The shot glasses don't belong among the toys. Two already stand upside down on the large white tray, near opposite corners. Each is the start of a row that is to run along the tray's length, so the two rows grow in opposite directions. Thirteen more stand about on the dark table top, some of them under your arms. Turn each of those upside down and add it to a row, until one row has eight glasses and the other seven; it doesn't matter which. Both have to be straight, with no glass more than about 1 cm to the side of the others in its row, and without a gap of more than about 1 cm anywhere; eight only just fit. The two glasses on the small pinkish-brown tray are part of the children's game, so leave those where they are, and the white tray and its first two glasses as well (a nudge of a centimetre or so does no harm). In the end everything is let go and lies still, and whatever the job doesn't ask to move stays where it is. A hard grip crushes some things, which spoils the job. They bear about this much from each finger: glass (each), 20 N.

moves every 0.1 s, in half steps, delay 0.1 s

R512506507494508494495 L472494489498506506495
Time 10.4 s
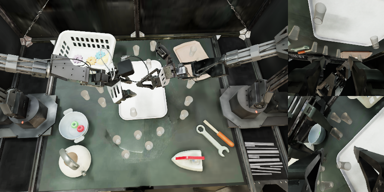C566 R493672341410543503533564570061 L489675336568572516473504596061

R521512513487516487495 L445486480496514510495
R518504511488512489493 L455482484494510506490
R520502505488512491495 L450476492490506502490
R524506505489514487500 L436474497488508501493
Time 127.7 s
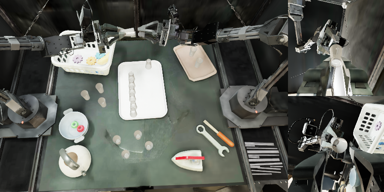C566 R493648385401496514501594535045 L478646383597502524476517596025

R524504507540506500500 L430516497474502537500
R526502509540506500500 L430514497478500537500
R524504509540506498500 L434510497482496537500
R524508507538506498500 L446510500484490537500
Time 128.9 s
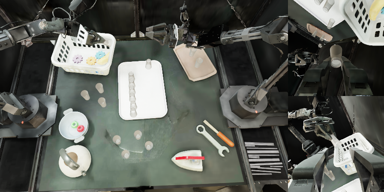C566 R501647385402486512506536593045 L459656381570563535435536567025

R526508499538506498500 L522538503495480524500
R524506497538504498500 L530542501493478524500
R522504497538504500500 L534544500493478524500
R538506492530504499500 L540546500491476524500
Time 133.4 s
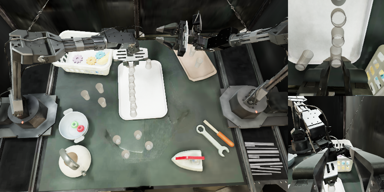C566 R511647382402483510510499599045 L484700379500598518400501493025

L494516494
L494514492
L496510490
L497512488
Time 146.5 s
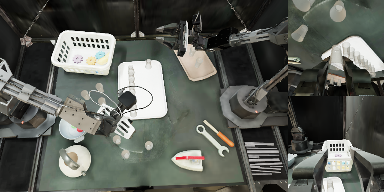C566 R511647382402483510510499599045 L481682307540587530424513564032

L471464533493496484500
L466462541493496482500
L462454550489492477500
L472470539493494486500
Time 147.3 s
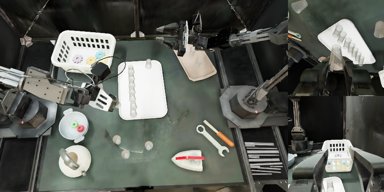C566 R511647382402483510510499599045 L471667323557578525425536556032

L480478541493496488500
L482472547493496486500
L479464563491494482500
L484476543493496488500
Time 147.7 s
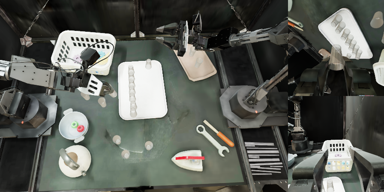C566 R511647382402483510510499599045 L467661332564573524428546552032

L490480546493494486500
L492478550491496484500
L491472568489492479500
L496480548491494486500
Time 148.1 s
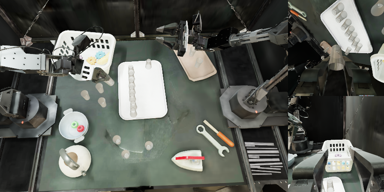C566 R511647382402483510510499599045 L464655342570567523432556547032

L502484548491494484500
L506484556489494481500
L505484562489492481500
L511486567485490479500
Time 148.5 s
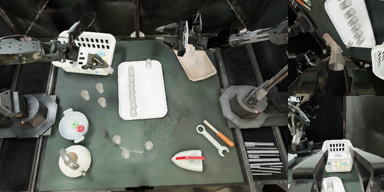C566 R511647382402483510510499599045 L464651352576560522437565542032

L519486569483490475500
L517492557487490481500
L525492561485490477500
L535494568485492473500
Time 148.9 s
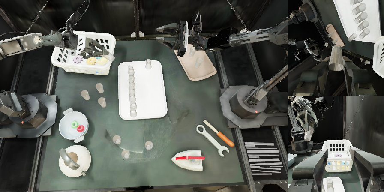C566 R511647382402483510510499599045 L466649361583552521444575536032

L527494561487490477500
L533492562483488475500
L547494562483488469500
L540496554485490475500
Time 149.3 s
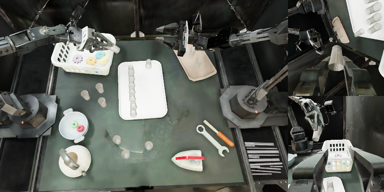C566 R511647382402483510510499599045 L471649372589541522454584528032

L544494556483486471500
L553492558482488465500
L560494555478486459500
L558492551478484455500
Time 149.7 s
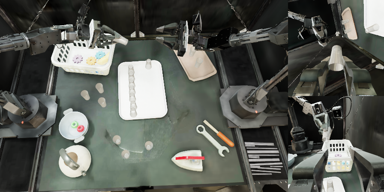C566 R511647382402483510510499599045 L478649381593526526469593517032

R474500503 L548492536480484457500
R450498504 L541492520482488463500
R440494503 L534492508485492469500
R446492502 L530498501489494479500
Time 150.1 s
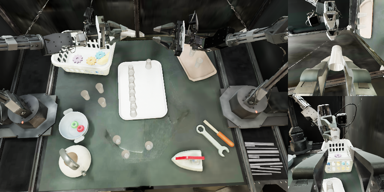C566 R505648383402484511511501599045 L484647386594508533489599505032

R454490504 L528502497493496486500
R460490502 L526504493496498490500
R468490503 L524502495498498492500
R472492501 L522500495498500494500
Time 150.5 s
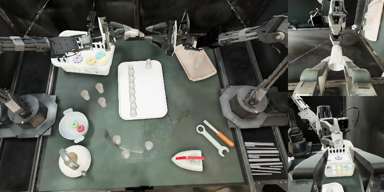C566 R499648384402484511511501599045 L487648386593504536496600501032

R476492499 L520498495498500494500
R476490499 L520496497500500494500
R476490499 L522494495500500492500
R476490499 L522496497500500494500
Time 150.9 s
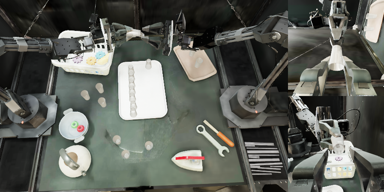C566 R496648384402484511511501599045 L488648386593502537498600499032

R482488499 L518494497
R490490500 L514494497
R492490498 L512496497
R492490498 L510496496
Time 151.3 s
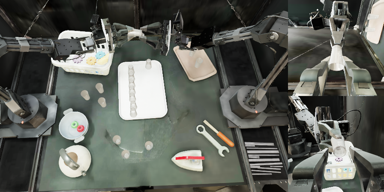C566 R494648384402484511511501599045 L489648386593501537499600498032

R494490498 L512496499
R494490498 L512496499
R496492500 L508496496
R496494498 L504498498
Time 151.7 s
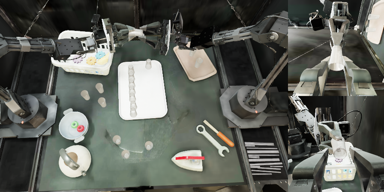C566 R494647384402483511511500599045 L490648386593501537500600499032

R498496498
hold
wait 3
R500498502500500500495
R500500500500500500495
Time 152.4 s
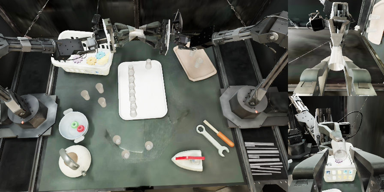C566 R493647384402483510511499599044 L491647386593500537500600500032

R500500500500500500490
R500500500500500500490
R502502500500500500490
R500502500500500500490
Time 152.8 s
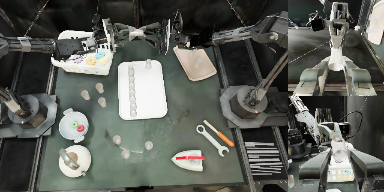C566 R493647384402483510511499599030 L491647386593500537500600500032

R502500500500500500490
R502500500500500500490
R500498500500500502490
R502500500500500500495
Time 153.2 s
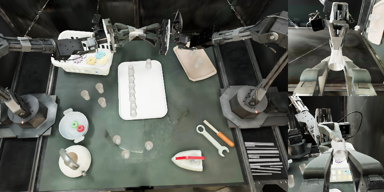C566 R493647384402483510510499599025 L491647386593500537500600500032

R502500500500500500495
R500500500500500500495
R500500500500500500505
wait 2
L500500500500500500520
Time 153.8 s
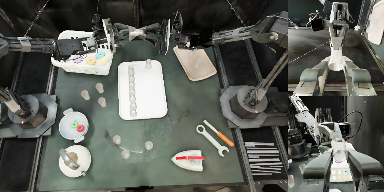C566 R493647384402483510510499599025 L491647386593500537500600500032

R502498500 L500500500500500500520
R526502499494504496500 L480502501502502504512
R550500496490506492500 L462502500502504510500
R556502498481508481500 L456498500503506518500
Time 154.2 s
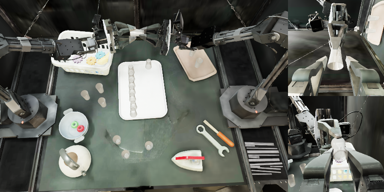C566 R496647383402485511511501599025 L489648385594502534497600500051

R552506504473510471500 L460498500507508524500
R556508504472506465500 L466502491509512528500
R562514505472500463500 L471498487509516530500
R570514509476500461500 L469494487513516529500
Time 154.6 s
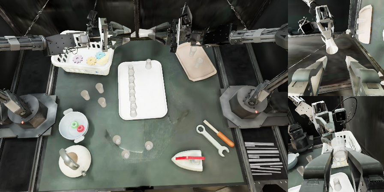C566 R505646382401504514514516598025 L484649382595517526482598503051

R576516509478500459500 L465492486515516529500
R574516509482504457500 L461496480515518529500
R570512509484508457500 L457500480515518529500
R558510511488514459500 L451506476515516529500
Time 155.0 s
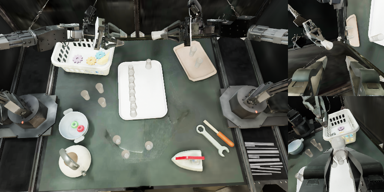C566 R518648382405530512521529593025 L479650377593533515466593512051

R548512510490520462500 L449510470515516527500
R534518511492524466500 L443518465515514529500
R522520509493528468500 L438528461515510531500
R506512502499516480500 L453526474509504520500
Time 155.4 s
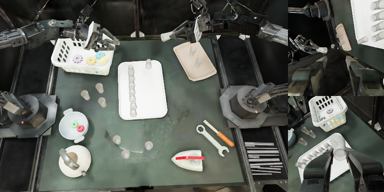C566 R526652383417552520541533585025 L470652369588547508452584524051

R500512504501516484500 L453528472509502518500
R498516506497522482500 L448538462507502522500
R494514504497518484500 L456534464507502520500
R488514501501516486500 L454538464509502522500
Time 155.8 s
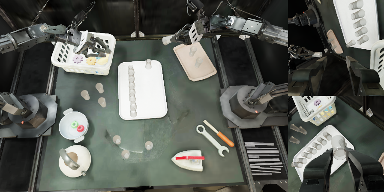C566 R526655382425561526553531579025 L463657363582557508444577531051

R488520505499520486500 L448544462509500524500
R486518503499516488500 L453538466507500520500
R482520503499516486500 L453540466509498522500
R480524503497522484500 L448546462509496524500
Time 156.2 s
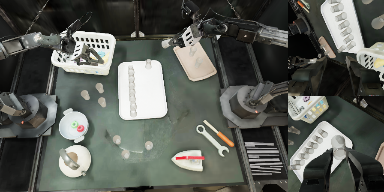C566 R525660382435569532565530569025 L454663356574567510434567534051

R478520499499516486500 L455540466509498520500
R474524497497516486500 L453542468509498522500
R468526501495522484500 L449548466509496526500
R472522499495518486500 L457542470509498522500
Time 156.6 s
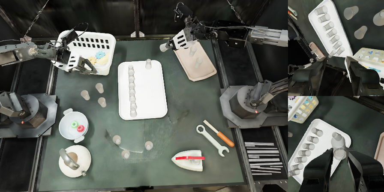C566 R523665381447577535578527557025 L446669349563576514425555536051

R466526494493520486500 L457546468511500525500
R460532494489526483500 L451552468511498529500
R466524494493516488500 L465542474507500522500
R464526494493516486500 L467544479509502524500
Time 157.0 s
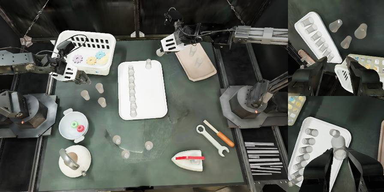C566 R518671379461585536587522544025 L439676342552584518418542539051

R458534494487524483500 L461552478509498530500
R450542490483528479500 L463558472510502534500
R450546490481526479500 L465558478510504536500
R464530492489516487500 L476544489507504526500
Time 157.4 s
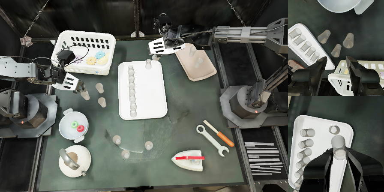C566 R512679378478592531595514527025 L433683338536590523412525541051

R470526495488514489500 L480538495507504522500
R470522495488514489500 L482534497505500522500
R472524495486514489500 L484534495505502522500
R478516497492510492500 L488526495503500516500
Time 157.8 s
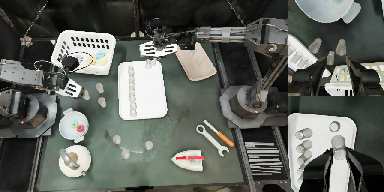C566 R509684377489596525598507517025 L430688336525594525411512545051

R482512499494508496500 L494520500503500512500
R484510499494508498500 L496518502504500510500
R486512501494508498500 L498516502502500508500
R488512503496508498500 L500514502502500508500
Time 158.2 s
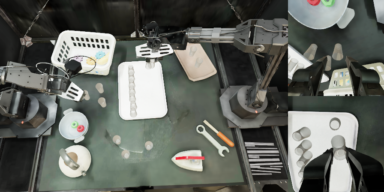C566 R508687375495598520599503513025 L429691336519595526411505546051

R488512503496506496500 L500516502502498508500
R488510503496506496500 L502514502504500508500
R490504506498506500500 L502512502504500506500
R492500508 L502506502
